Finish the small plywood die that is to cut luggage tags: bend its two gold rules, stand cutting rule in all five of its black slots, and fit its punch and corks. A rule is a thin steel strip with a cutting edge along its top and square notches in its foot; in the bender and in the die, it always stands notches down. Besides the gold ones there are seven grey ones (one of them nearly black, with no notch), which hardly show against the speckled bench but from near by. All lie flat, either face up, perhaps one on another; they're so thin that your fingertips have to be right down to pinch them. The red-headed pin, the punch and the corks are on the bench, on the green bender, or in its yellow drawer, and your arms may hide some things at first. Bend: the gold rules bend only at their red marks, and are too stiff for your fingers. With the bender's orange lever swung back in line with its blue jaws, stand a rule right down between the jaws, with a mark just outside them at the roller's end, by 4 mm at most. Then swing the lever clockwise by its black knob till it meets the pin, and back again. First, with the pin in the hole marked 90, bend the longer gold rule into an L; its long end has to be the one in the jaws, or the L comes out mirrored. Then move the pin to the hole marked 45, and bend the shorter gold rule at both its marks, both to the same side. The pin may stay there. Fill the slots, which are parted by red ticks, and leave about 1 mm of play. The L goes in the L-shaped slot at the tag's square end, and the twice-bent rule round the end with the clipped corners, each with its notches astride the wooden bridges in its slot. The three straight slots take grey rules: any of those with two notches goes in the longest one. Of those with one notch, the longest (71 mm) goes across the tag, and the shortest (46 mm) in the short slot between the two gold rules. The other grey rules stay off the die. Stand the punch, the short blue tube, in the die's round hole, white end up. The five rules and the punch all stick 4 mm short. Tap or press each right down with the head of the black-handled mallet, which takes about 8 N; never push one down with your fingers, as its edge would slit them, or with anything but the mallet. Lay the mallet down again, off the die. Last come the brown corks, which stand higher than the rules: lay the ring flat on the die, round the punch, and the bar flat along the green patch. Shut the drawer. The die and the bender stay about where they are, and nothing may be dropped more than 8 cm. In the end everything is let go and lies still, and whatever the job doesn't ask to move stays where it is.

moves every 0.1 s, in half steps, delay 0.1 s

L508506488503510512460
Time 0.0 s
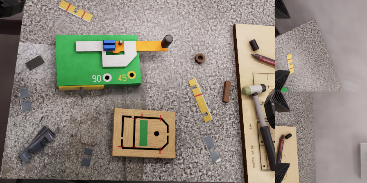C572 R620668305507530595600501492103e563656176 L461670356547560565583496444104e434660241

L516514476504520526460
L522520469505526533460
L522520469505528533460
L519518468505526533460e433478500
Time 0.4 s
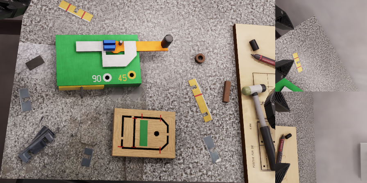C572 R620668305507530595600501492103e563656176 L465672352545565561574512434062e427658240

L519518468505526533467e432476504
L521520467502528532480
L521520467502530532492
L522516469503530529500
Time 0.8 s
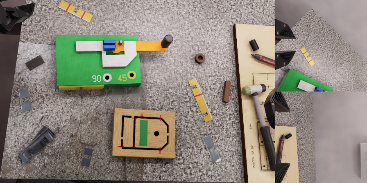C572 R620668305507530595600501492103e563656176 L469676346540573555556528422025e415653241

L520516470503530529500
L520516470503530529500
L520514470503532527500
L521514472503532527500
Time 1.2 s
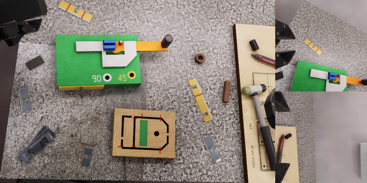C572 R620668305507530595600501492103e563656176 L473679339536580548531538413024e406647246

L520514475503532527500
L522514474502534525500
L520512475502534525500
L517514473502532525500
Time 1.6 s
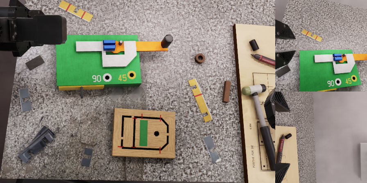C572 R620668305507530595600501492103e563656176 L478682333531586541503542409024e400641253

L518514475501534523500
L521514476500534522500
L517512478500534522500
L521512476498534522500
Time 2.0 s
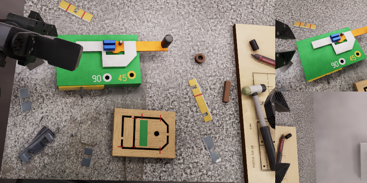C572 R620668305507530595600501492103e563656176 L482686327526590534474540412024e398637260

L519512479499534520500
L521512478499536518500
L517514478497534519500
L519512479497534519500
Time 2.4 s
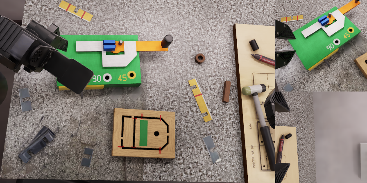C572 R620668305507530595600501492103e563656176 L486689321521594525447533422024e399634265

L521512478498536516500
L523512477497536514500
L521512476495534515500
L522512476495536515500
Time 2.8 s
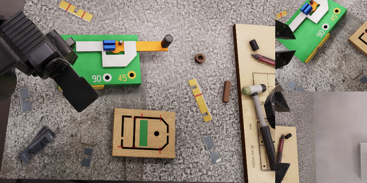C572 R620668305507530595600501492103e563656176 L490692315515597518425523438024e402634270

L525512477493536514500
L525512477492536512500e526490537
L524512479494536511500e525486539
L522512480494538511500
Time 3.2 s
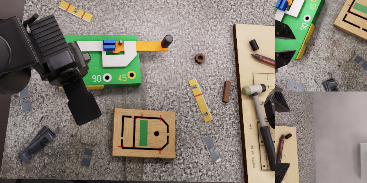C572 R620668305507530595600501492103e563656176 L495695309509599509409512459024e407633276

L523512477493538509500
L522512480493534509500
L519512483493528509500
L517508489496520506500e523484529
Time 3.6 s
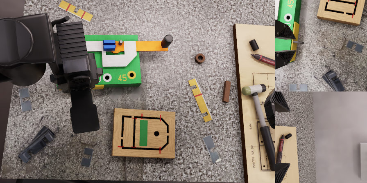C572 R620668305507530595600501492103e563656176 L499699304503600502401503484024e413632282

L509510496499510503500e510480524
L502512504
L497514503500502500500
L498514501
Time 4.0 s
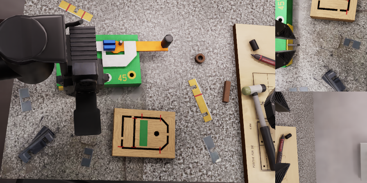C572 R620668305507530595600501492103e563656176 L501701302501600500400501491024e416631285

L498514501
L499514498499502503500e505490511
L501512497e505488513
L500504504
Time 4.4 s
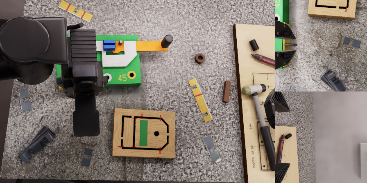C572 R620668305507530595600501492103e563656176 L500704302500600500400500492024e416630286

hold
hold
hold
L500514500
L500526500
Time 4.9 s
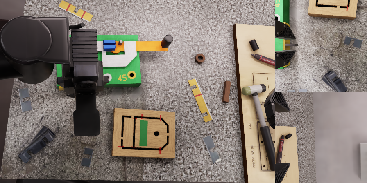C572 R620668305507530595600501492103e563656176 L501704302500600500400500492024e417629287

L499532498
L499532498
L499520498500500500476
L499508498500500500476
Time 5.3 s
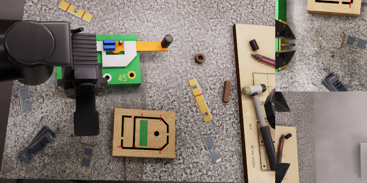C572 R620668305507530595600501492103e563656176 L500710303500600500400500492021e417631286

L501502497500500500484
L499500498500500500495
L500500500500500500495
L500502500500500500495
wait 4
L501500471
L503500445
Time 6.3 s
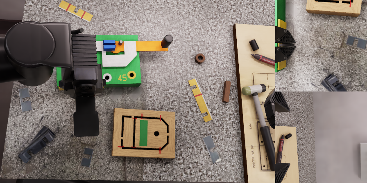C572 R620668305507530595600501492103e563656176 L501710302500600500400501492006e417631285

L506502430
L504502442
L504500451e499502498
L502500469e500496504
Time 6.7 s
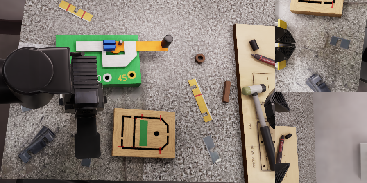C572 R620668305507530595600501492103e563656176 L501710292500600501400500492006e416633283

L501500476
L502500478
L503502475
L502502478
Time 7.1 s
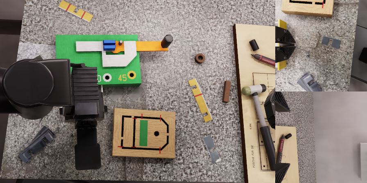C572 R620668305507530595600501492103e563656176 L502710287501600500400501492006e416633283

L501500480
L501500480e502494506
L501502480e503494507
L500500485
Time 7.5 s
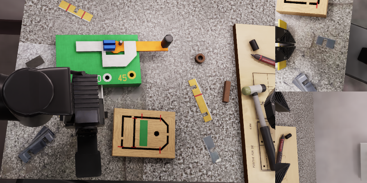C572 R620668305507530595600501492103e563656176 L502710284501600500400501492006e416634283

L502500488
L501500491
L500500494
L500502494
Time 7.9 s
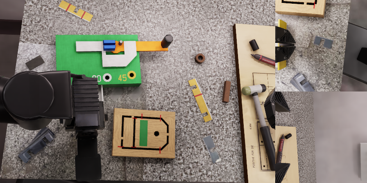C572 R620668305507530595600501492103e563656176 L502710283501600500400501492006e416633283

L500502496
L500500496
L500500496
L500500496
L500500496
L500502496
L500502496
L500500496
L500500496
hold
L498502496498500501517
L498502496498500501517
L500500500500500500514
L501498502500500500506
hold
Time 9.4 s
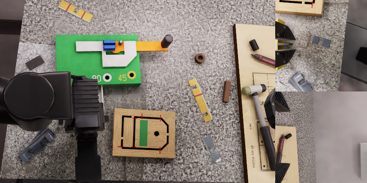C572 R620668305507530595600501492103e563656176 L502711282500600499400500492021e417634283

hold
L502498504
L500498504
L500480504
L500460504
L502456525502500499540
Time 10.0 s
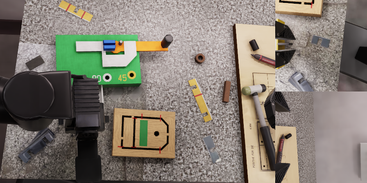C572 R620668305507530595600501492103e563656176 L502708281500600499400500492021e417633283

L499462544502500499540
L497476551504500498540
L497488545504498498526e496472521
L495494535503498501514e499474520
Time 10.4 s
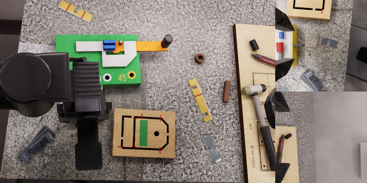C572 R620668305507530595600501492103e563656176 L502703287501600499400501492064e416630286

L495492535503500501506
L498494527
L498494522
L497494519
